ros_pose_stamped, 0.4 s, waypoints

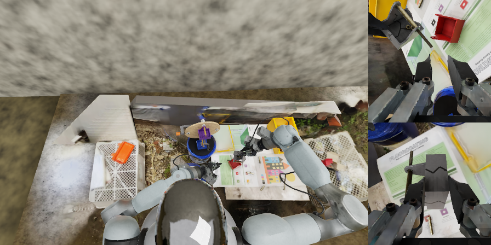R 402 -306 164, 0 47 -88, 89 -40 -21, 26. L 340 -181 141, 36 -73 -58, -40 44 -81, 19. Camera 59 8 1267, 44 1 -90, -1 -100 -2
right_pose: {position: {x: 0.4024, y: -0.3060, z: 0.1636}, orientation: {x: -0.826, y: -0.510, z: -0.128, w: 0.204}}
right_gripper: {position: 0.0256}
left_pose: {position: {x: 0.3397, y: -0.1815, z: 0.1414}, orientation: {x: -0.271, y: 0.845, z: -0.455, w: 0.066}}
left_gripper: {position: 0.0189}

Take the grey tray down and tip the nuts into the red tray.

right_pose: {position: {x: 0.4004, y: -0.3040, z: 0.1536}, orientation: {x: -0.802, y: -0.560, z: -0.118, w: 0.169}}
right_gripper: {position: 0.0146}
left_pose: {position: {x: 0.3354, y: -0.2074, z: 0.1374}, orientation: {x: -0.221, y: 0.875, z: -0.425, w: 0.072}}
left_gripper: {position: 0.0182}
